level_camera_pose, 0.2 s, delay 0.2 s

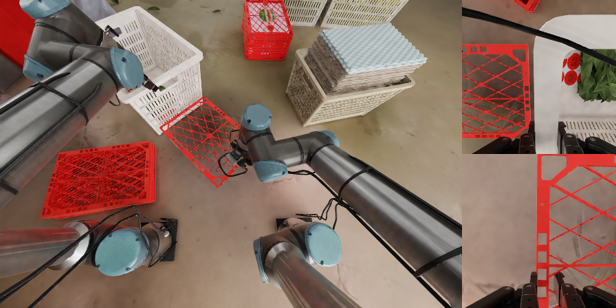R 70 632 252, -2 100 2, -72 -3 70, 23. L -291 460 487, 27 93 26, -71 0 71, 27. Camera 756, 3 91 40, 100 -3 0
R518658313498600502428497570023 L427615372527593526429500571027

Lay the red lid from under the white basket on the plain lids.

R518657313498600503428497569000 L427615371527593526429500571052
